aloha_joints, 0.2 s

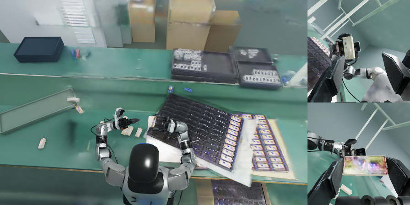R joints -45 -26 15 17 40 -32 68, 293 -6 209, -3 95 32, 78 -17 60, 62. L joints -46 44 4 21 -80 73 -69, 292 92 206, 4 -90 44, -62 32 72, 57. Camera -166 -39 1061, 57 4 -82, 8 -100 1
[-0.799, 0.771, 0.067, 0.372, -1.403, 1.270, -1.205, 0.69, -0.785, -0.457, 0.263, 0.294, 0.700, -0.554, 1.180, 0.75]

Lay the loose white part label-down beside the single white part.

[-0.845, 0.723, 0.025, 0.423, -1.391, 1.262, -1.269, 0.69, -0.893, -0.393, 0.270, 0.387, 0.700, -0.603, 1.235, 0.26]
